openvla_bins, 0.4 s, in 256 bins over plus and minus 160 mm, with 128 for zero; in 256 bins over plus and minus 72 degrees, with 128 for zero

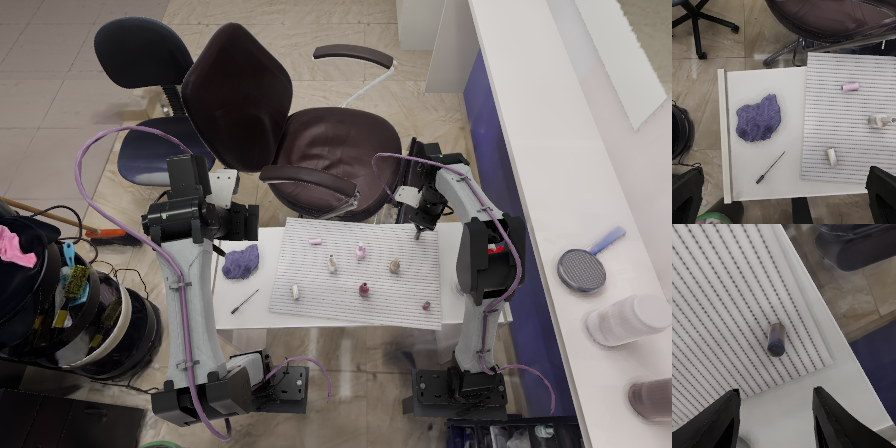R 235 -4 992, 3 47 88, 50 -77 40, 39. L -214 -4 754, 3 0 100, 100 3 -3, 90. Camera 974, -2 -48 -88

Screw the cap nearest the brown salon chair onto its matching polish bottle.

126 133 137 128 128 127 107 128 128 128 128 128 128 255
